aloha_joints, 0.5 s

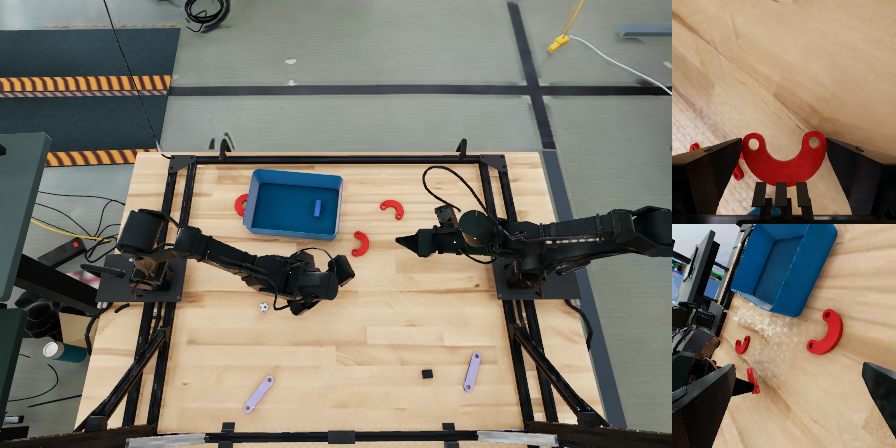R joints -9 53 13 13 7 62, 67 -163 127, 24 85 -47, 37 -53 -77, 80. L joints -10 110 64 -12 -18 -121, -27 9 51, 22 -55 -81, -36 72 -59, 72. Camera -289 18 1036, 40 -1 -92, -1 -100 1
[-0.172, 1.918, 1.112, -0.204, -0.306, -2.105, 0.90, -0.151, 0.922, 0.233, 0.224, 0.129, 1.081, 1.00]

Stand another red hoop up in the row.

[-0.241, 1.870, 0.951, -0.001, -0.422, -1.758, 0.38, -0.186, 1.122, 0.348, 0.202, 0.084, 1.434, 1.00]
